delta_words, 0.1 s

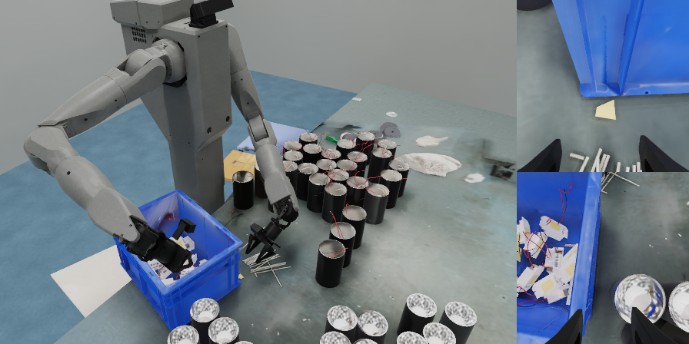R -212 882 832, 37 82 44, 75 1 -66, 35. L -19 1130 1094, -62 60 -50, -63 -1 77, 55. Camera 1212, 0 56 83, 100 0 0

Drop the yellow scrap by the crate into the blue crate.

R right 0 open 1 L left 8 down 8 near 2 tipleft 1 open 1
